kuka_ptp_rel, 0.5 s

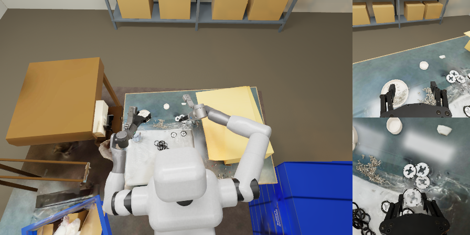R joints 73 34 -95 -82 125 38 -34, 511 -64 67, 29 33 -90, 29 -93 -24, 37. L joints -4 26 4 -108 -29 43 -12, 538 184 158, 81 -40 -42, -40 -91 10, 72. Camera -84 20 1268, 46 -3 -89, -10 -99 -2

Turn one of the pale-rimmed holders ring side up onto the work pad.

R: PTP_REL {A1 -5.92, A2 9.84, A3 7.84, A4 -4.22, A5 0.93, A6 1.17, A7 17.77}
R: GRIP(26.0)
L: PTP_REL {A1 7.02, A2 5.61, A3 -0.48, A4 2.34, A5 -4.33, A6 -21.01, A7 -16.68}
L: GRIP(53.9)
